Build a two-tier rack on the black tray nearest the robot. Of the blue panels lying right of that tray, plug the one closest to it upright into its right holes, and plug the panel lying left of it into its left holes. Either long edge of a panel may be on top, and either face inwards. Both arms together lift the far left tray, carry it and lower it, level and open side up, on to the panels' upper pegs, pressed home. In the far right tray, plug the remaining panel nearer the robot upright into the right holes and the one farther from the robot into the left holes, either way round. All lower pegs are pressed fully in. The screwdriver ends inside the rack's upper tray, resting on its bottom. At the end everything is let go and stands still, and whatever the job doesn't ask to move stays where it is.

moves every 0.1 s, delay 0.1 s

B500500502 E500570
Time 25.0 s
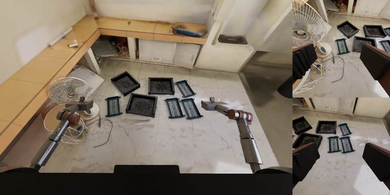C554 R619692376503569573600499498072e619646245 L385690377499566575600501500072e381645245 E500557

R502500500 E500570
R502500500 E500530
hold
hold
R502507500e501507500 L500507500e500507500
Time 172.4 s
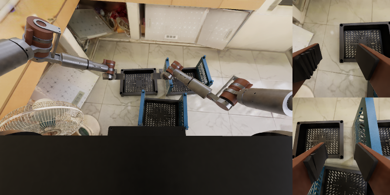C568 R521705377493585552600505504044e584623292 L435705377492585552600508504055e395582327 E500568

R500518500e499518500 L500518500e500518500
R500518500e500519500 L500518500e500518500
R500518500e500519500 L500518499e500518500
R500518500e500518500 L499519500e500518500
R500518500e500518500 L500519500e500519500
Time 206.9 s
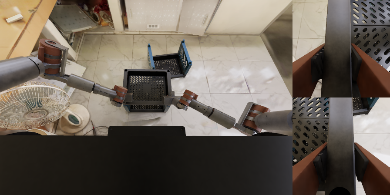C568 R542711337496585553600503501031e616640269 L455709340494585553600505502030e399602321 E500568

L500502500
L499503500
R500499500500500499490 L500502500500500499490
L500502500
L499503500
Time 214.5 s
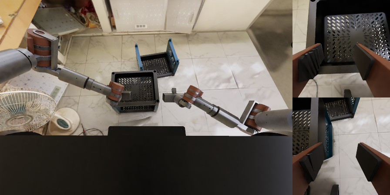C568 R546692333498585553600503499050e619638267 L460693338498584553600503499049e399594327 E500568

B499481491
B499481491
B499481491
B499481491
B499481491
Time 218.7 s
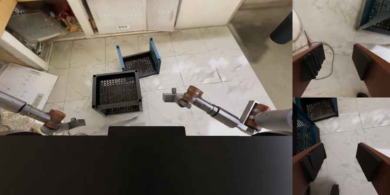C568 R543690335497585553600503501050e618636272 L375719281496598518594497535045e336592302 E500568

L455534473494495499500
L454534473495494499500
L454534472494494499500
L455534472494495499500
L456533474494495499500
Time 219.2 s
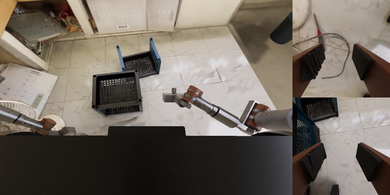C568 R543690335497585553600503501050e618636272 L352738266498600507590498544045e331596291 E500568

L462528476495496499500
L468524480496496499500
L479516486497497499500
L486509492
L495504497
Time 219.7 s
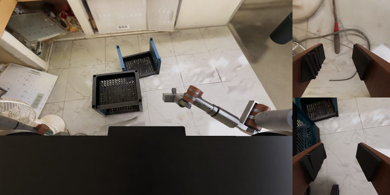C568 R543690335497585553600503501050e618636272 L337749258500600501587500549045e330602282 E500568

hold
hold
hold
L500506498
L499513497
L498526493
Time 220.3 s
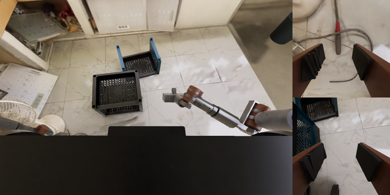C568 R543690335497585553600503501050e618636272 L337752257500600500587500549045e332606278 E500568

L497536491
L498534491
L498530493
L499522496
L501516496
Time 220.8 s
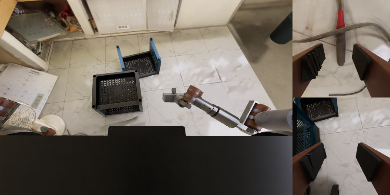C568 R543691335497585553600503501050e618636272 L335768254500600500587500549045e340618268 E500568

L500513499
L501513499
L501509499
L501506499
L500504500
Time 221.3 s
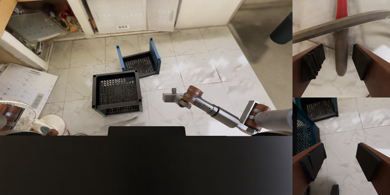C568 R543691335497585553600503501050e618636272 L335773254500600501587500549045e346623262 E500568

L500502500
hold
hold
hold
hold
L500500500500500500460
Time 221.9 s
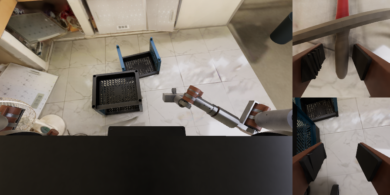C568 R543691335497585553600503501050e618636272 L335774254500600501587500550045e347624261 E500568

L501500500500500500460
L500500500500500500475
L500500500500500500478
L500500500500500500478
L500499500500500500478
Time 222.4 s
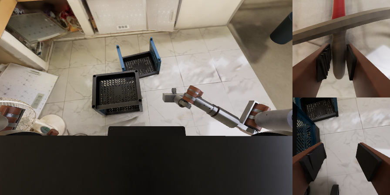C568 R543691335497585553600503501050e618636272 L335774254500600500587500550023e347624261 E500568

hold
hold
hold
hold
L506499495
L511499489
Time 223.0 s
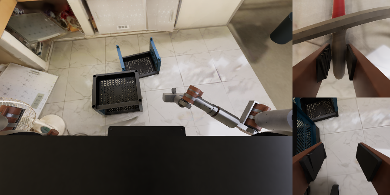C568 R543691335497585553600503501050e618636272 L336774254500600501587500549023e347624261 E500568

L521498479
L527497472
L531497468
L530497469
L531491471
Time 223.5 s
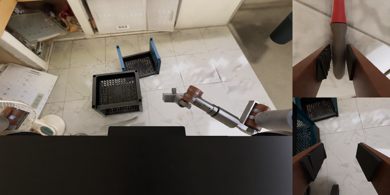C568 R543691335497585553600503501050e618636272 L349773241500600501587500550023e345623261 E500568

L531486473
L528467486
L524450498
L520445509
L522446513
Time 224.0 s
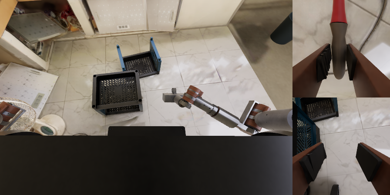C568 R543691335497585553600503501050e618636272 L365754235500600500587500550023e339616268 E500568

L522451526501497499490
L521456536501495498490
L520461544502495498490
L520464547502494498490
L520465548502494498490
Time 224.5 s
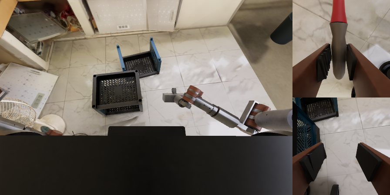C568 R543691335497585553600503501050e618636272 L376732253503600502583497556023e331602283 E500568

L521466549503494498490
L521466549503494498490
L521465548503494497490
L520465548503494497490
L520465548502494498490
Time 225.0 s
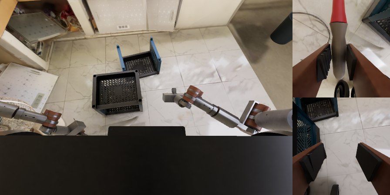C568 R543691335497585553600503501050e618636272 L386714277506600507576491565023e329589295 E500568

L521465549502494498490
L521465549503494498490
L525470548503494498490
L531474549503494498490
L538483547502494498490
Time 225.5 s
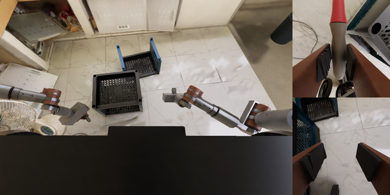C568 R543691335497585553600503501050e618636272 L398697302508599511567486573023e332580304 E500568

L543491545502494497490
L546496542502494497490
L547499540502494498490
L548499540502495498490
L548499540502495498490
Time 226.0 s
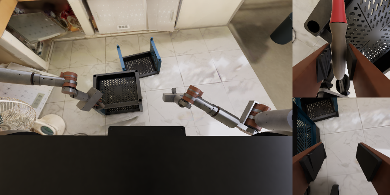C568 R543691335497585553600503501050e618636272 L421696324510598516558481579023e347584315 E500568

L547499540502495498490
L548499539502495497490
L541510533502495498490
L534521527502496499490
L519531513
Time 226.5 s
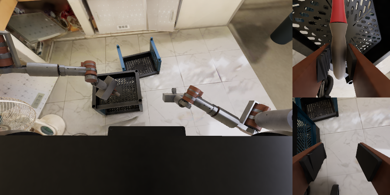C568 R543691335497585553600503501050e618636272 L443700344512597521550476583023e365591321 E500568

L506537502
L500535499
L500530498
L500520498
L500512499
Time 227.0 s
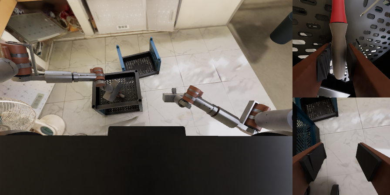C568 R543691335497585553600503501050e618636272 L444716345512597521550476584023e373600318 E500568

L500507500
L500504499
hold
hold
hold
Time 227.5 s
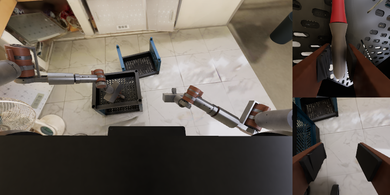C568 R543691335497585553600503501050e618636272 L445717345512597521550476583023e374601317 E500568

hold
L500499500500500500518
L500499500500500499518
L500500500499500500511
hold
hold
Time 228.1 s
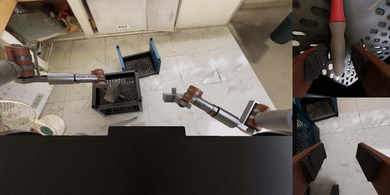C568 R543691335497585553600503501050e618636272 L445717345512597520550477584040e374601317 E500568

hold
L500492500
L500485500
L500471501
L500460501
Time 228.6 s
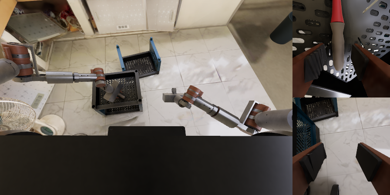C568 R543691335497585553600503501050e618636272 L445711344512597520550477583040e372598319 E500568

L500456502
L500456502
L500462502
L500469502
L500479501
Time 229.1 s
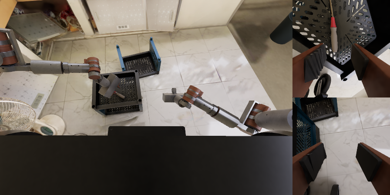C568 R543691335497585553600503501050e618636272 L445691344512597520550477583040e366588323 E500568

L500487501
L500494500e496503497
L501498500e496505496
hold
hold
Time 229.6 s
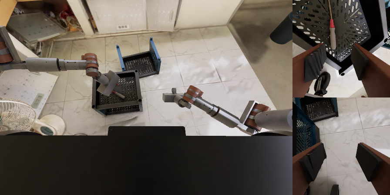C568 R543691335497585553600503501050e618636272 L445687345512597520550476584040e365587323 E500568

hold
hold
hold
hold
hold
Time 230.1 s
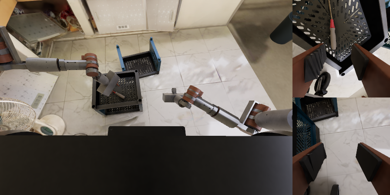C568 R543691335497585553600503501050e618636272 L445687345512597520550476583040e365587323 E500568

hold
hold
hold
hold
hold
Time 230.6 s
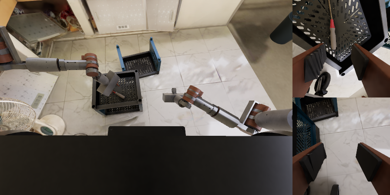C568 R543691335497585553600503501050e618636272 L445687345512597520550476583040e365587323 E500568

hold
hold
hold
hold
hold
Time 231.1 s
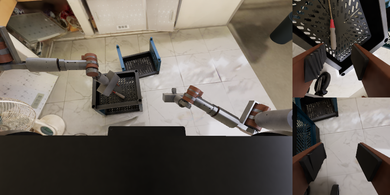C568 R543691335497585553600503501050e618636272 L445687345512597520550476583040e365587323 E500568

done
